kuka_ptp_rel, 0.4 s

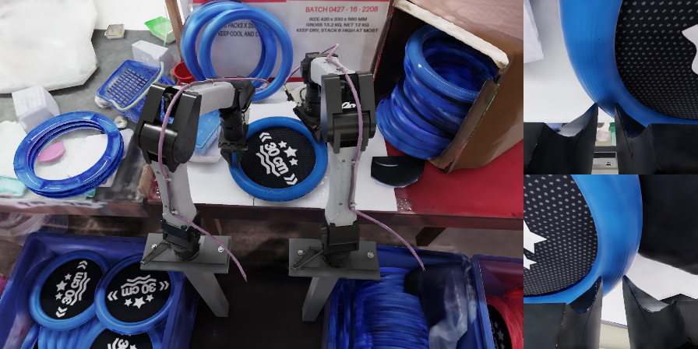R joints 8 116 88 -62 0 -29, 350 -159 56, 0 -1 -100, 60 -80 1, 19. L joints -19 102 67 -56 0 -16, 255 89 50, -1 0 -100, -6 -100 0, 16. Camera -308 -41 867, 54 5 -84, 5 -100 -3

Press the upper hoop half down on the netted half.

R: PTP_REL {A1 0.02, A2 0.53, A3 -1.66, A4 2.37, A5 -0.11, A6 0.03}
R: GRIP(18.4)
L: PTP_REL {A1 -0.01, A2 0.85, A3 -1.48, A4 2.33, A5 0.01, A6 -0.01}
L: GRIP(15.2)
